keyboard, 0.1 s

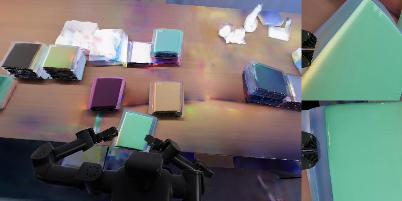R 4 1299 274, -45 85 27, 42 -7 90, 0. L -252 1295 352, 46 81 36, 41 17 -90, 0. Camera 1331, 1 89 45, 100 -1 0

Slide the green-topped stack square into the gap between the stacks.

R> a2 w18 i1 l1 L> a4 r1 w7 q2
